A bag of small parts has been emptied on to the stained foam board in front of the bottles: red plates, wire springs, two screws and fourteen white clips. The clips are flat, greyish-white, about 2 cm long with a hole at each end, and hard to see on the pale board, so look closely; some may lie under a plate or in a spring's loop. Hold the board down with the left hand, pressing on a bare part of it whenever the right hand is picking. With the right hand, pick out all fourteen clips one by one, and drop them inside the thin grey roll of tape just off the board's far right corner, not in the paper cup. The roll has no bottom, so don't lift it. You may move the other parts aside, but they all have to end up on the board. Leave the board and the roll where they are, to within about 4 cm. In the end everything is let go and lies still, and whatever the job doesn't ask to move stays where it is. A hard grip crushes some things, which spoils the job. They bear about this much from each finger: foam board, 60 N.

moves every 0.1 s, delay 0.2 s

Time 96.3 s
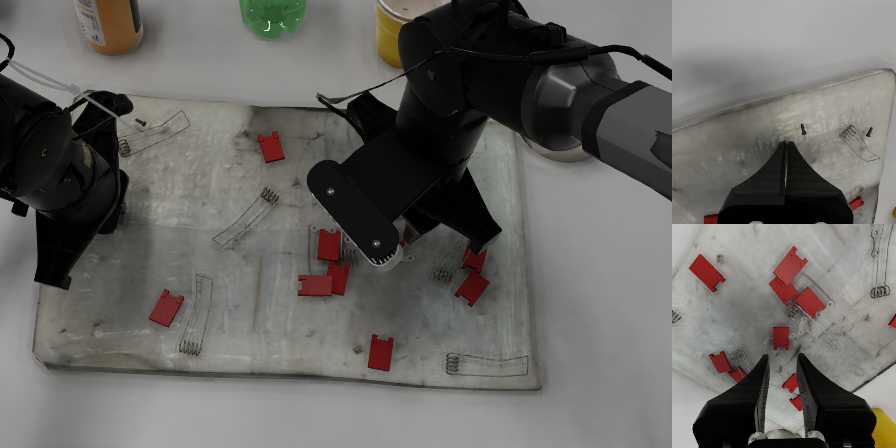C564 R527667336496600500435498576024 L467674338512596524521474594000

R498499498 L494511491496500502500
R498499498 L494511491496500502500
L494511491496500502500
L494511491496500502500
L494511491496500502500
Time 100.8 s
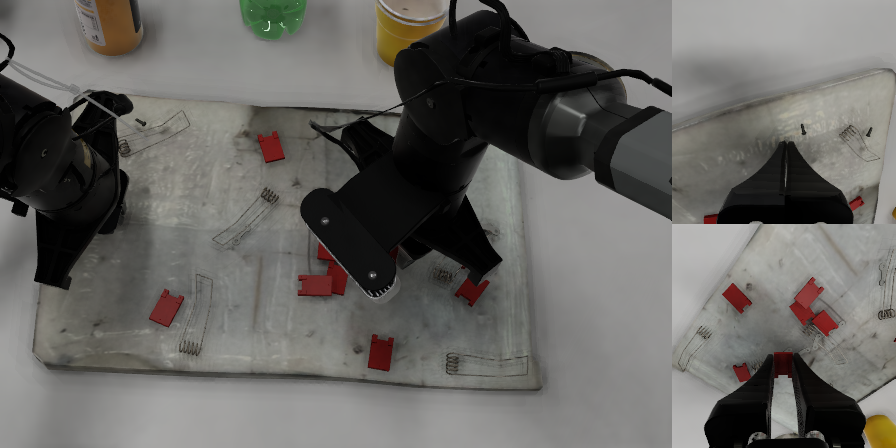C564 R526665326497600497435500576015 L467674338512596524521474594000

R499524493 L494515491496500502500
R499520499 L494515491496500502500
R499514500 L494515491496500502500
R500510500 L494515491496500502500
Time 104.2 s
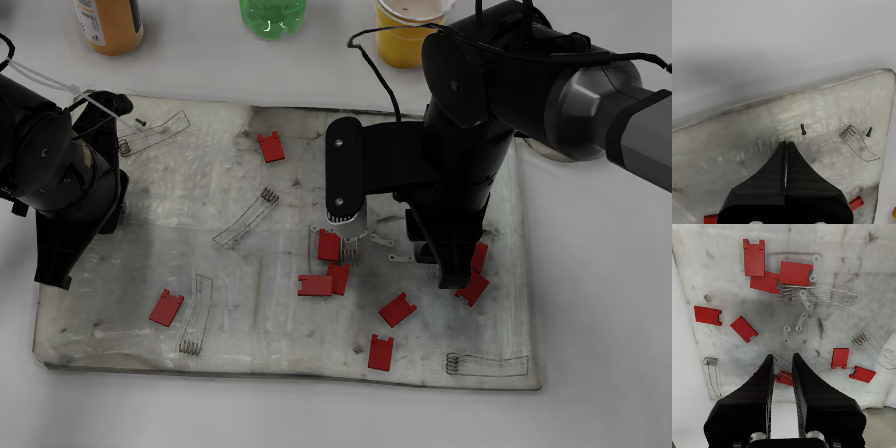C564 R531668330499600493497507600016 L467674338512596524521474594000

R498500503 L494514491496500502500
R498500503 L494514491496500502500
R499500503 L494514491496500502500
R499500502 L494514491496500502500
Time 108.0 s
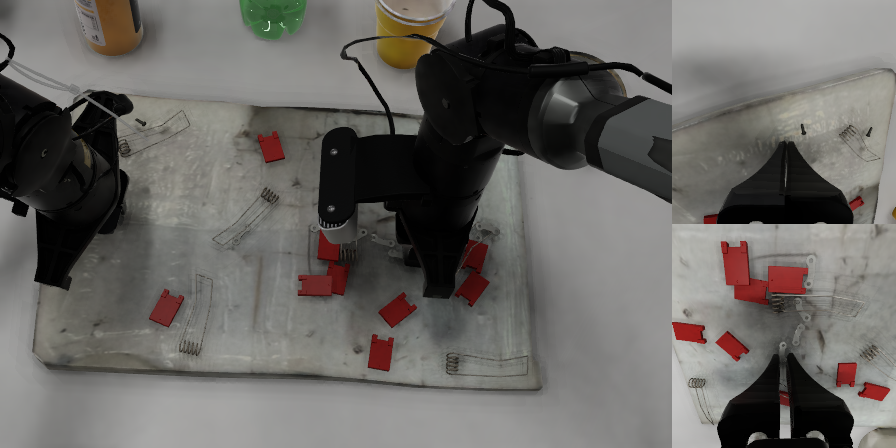C564 R530672332496600493503507600005 L467674338512596524521474594000

R562478556506527498495 L494514491496500502500
R566484559507530497495 L494514491496500502500
R566492558506529497495 L494514491496500502500
R565497558505527498495 L494514491496500502500
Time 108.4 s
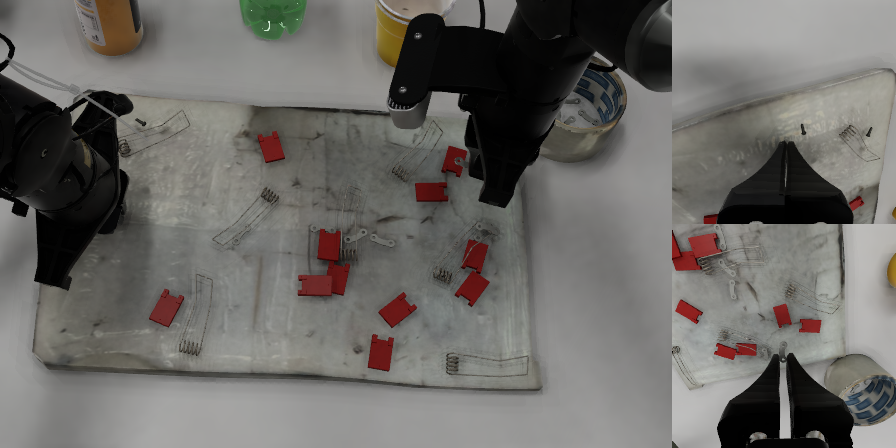C564 R545660347495600501527500596005 L467674338512596524521474594000

R551515544503518498495 L494514491496500502500
R537531530501510498495 L494514491496500502500
R519535514500503498495 L494514491496500502500
R507530508 L494513491496500502500
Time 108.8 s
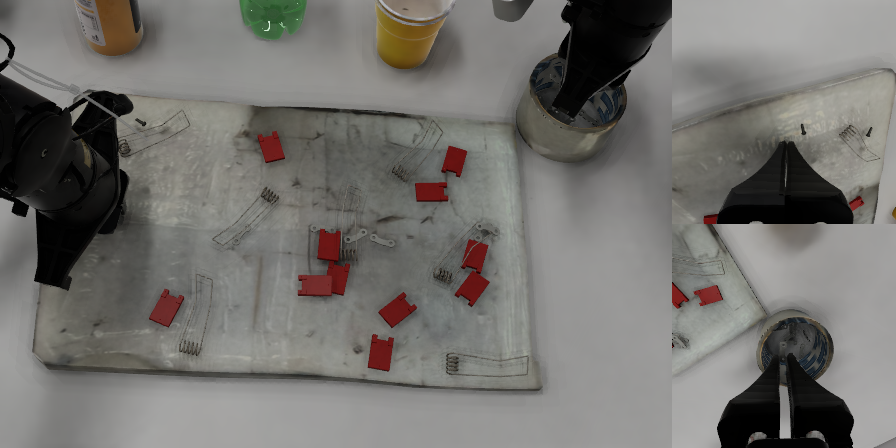C564 R564662364498600508554495584005 L467674338512596524521474594000

R502516505501499499514 L494513491496500502500
R502507503501499499510 L494513491496500502500
R502502501501499499507 L494513491496500502500
R502500501 L494513491496500502500
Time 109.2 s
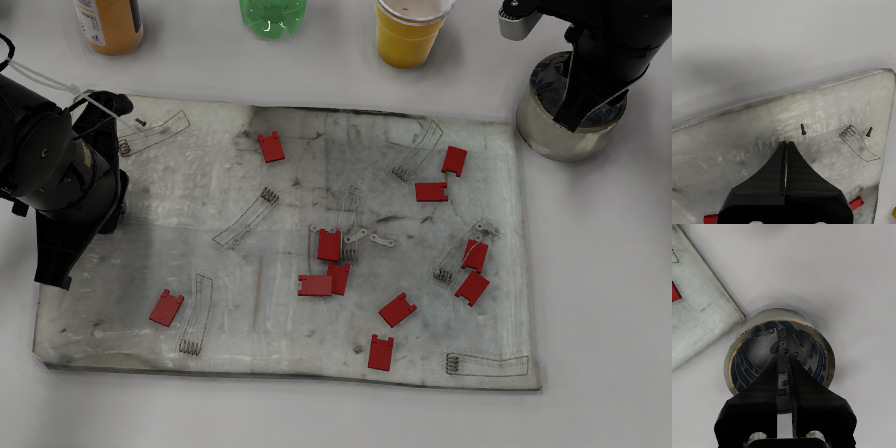C564 R566671367498600507555495583012 L467674338512596524521474594000

L494513491496500502500
L494513491496500502500
L494513491496500502500
L494513491496500502500
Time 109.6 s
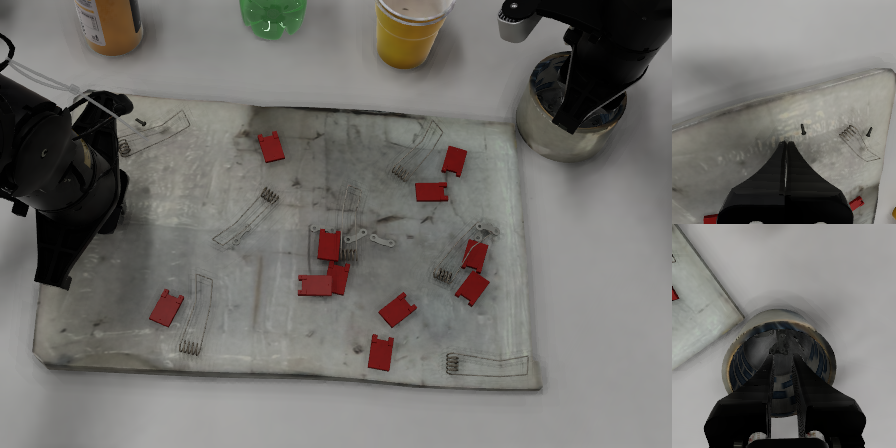C564 R566671367498600508555495583015 L467674338512596524521474594000

L494513491496500502500
L494513491496500502500
L494512491496500502500
L494512491496500502500
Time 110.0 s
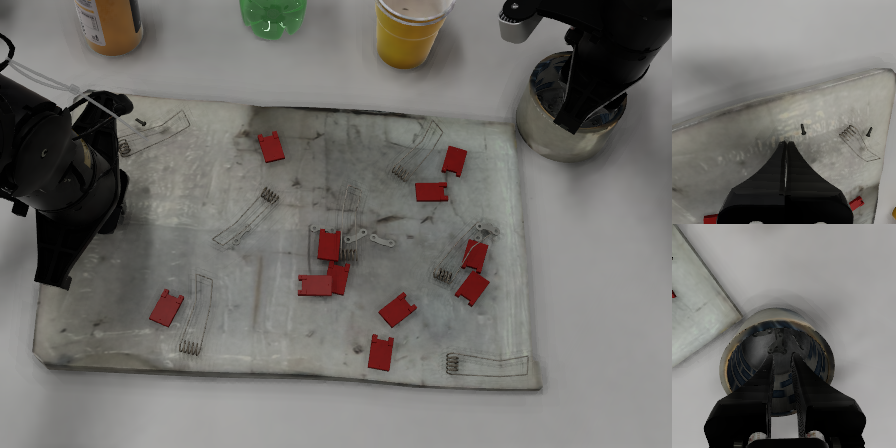C564 R567671367499600508555494583015 L467674338512596524521474594000

L494512491496500502500
L494512491496500502500
R500492500 L494512491496500502500
R500484500 L494512491496500502500
R491469493499498500500 L494512491496500502500
R482458487498496501500 L494512491495500502500
R462467472496492502500 L494512491496500502500
R445482461494488504500 L494512491496500502500
R434499452492486505500 L494512491496500502500
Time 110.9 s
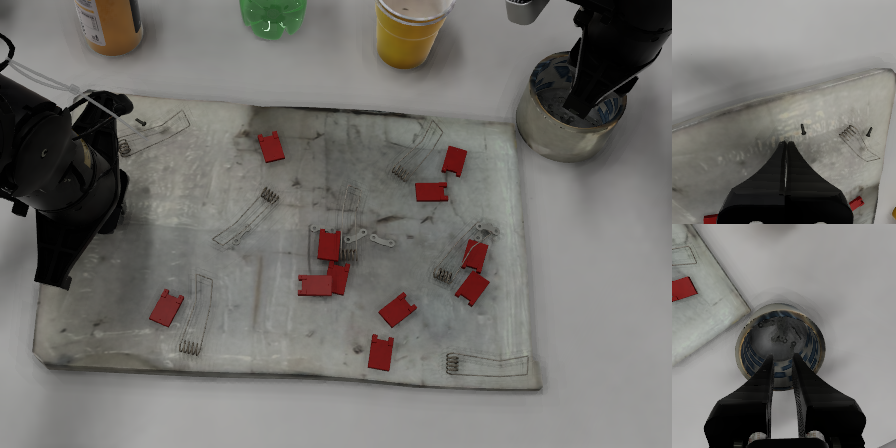C564 R565662365499600508554494584015 L467674338512596524521474594000

R432509447491485505500 L494512491496500502500
R434513449492486505500 L494512491496500502500
R436514451493486505500 L494512491495500502500
R444515460495490504500 L494511491496499502500
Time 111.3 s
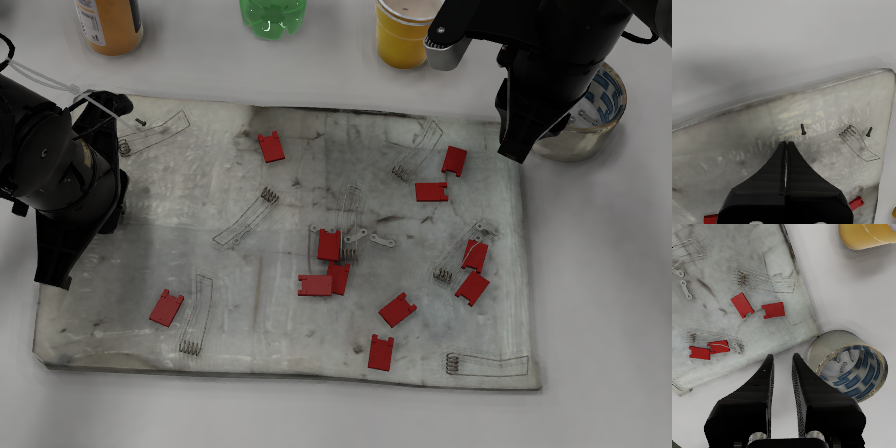C564 R547661350495600500541503591015 L467674338512596524521474594000

R451516465497494503500 L494511491496500502500
R465514476498497502500 L494511491496500502500
R476514485 L494511491496500502500
R487509492 L494511491496499502500
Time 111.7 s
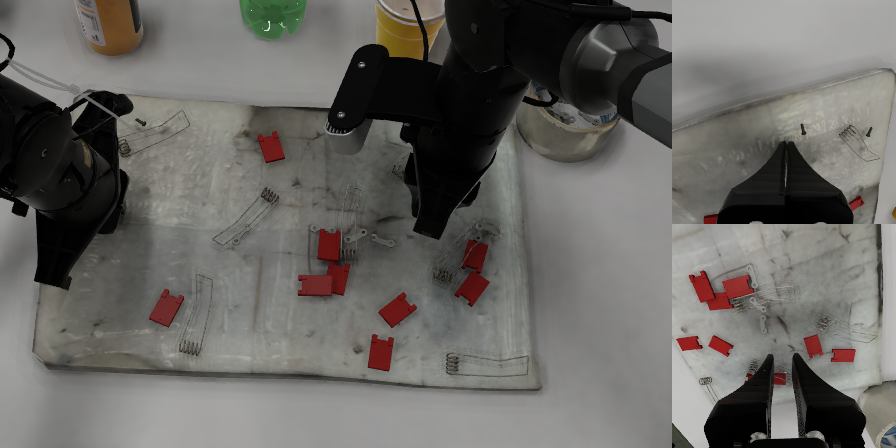C564 R530666337493600494529508595015 L467674338512596524521474594000

R493507495 L494511491496499502500
R495505495 L494511491495500502500
R495504496 L494511491496500502500
R495504496 L494511491496500502500
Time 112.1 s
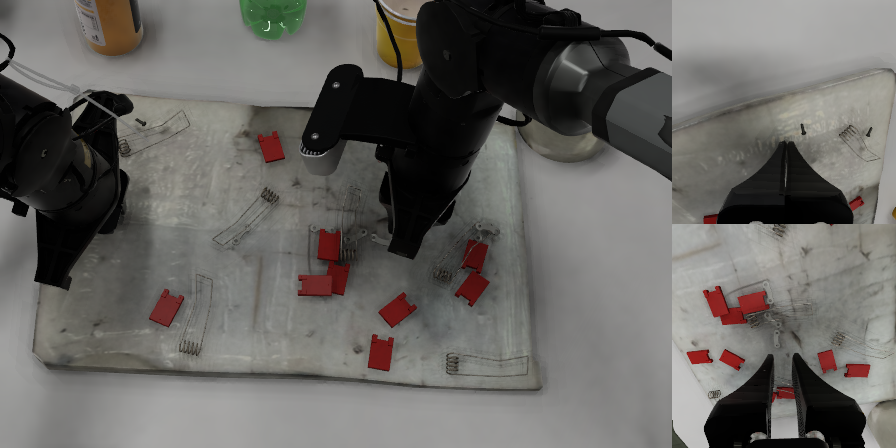C564 R527667336492600494528508596015 L467674338512596524521474594000

R495504496 L494511491496500502500
R496503497 L494511491495500502500
R497502498 L494511491495500502500
R499501499 L494511491496500502500
L494511491496500502500
